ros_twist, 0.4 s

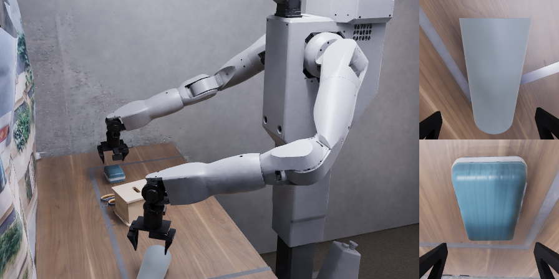R 667 -573 96, 2 -31 -95, 100 6 0, 88. L 664 266 130, 8 -9 -99, -90 42 -11, 89. Base. Head 0 55. Camera 889 1487 936, -30 -89 -34, -95 32 0

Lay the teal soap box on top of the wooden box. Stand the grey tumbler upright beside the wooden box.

right_twist: {linear: {x: -0.009, y: 0.004, z: -0.099}, angular: {x: 0.00, y: 0.00, z: 0.05}}
right_gripper: {position: 0.090}
left_twist: {linear: {x: -0.006, y: -0.003, z: -0.111}, angular: {x: 0.02, y: 0.00, z: -0.03}}
left_gripper: {position: 0.090}
cmd_vel: {linear: {x: 0.000, y: 0.000}, angular: {z: 0.000}}
head: {pan: 0.00, tilt: 0.00}
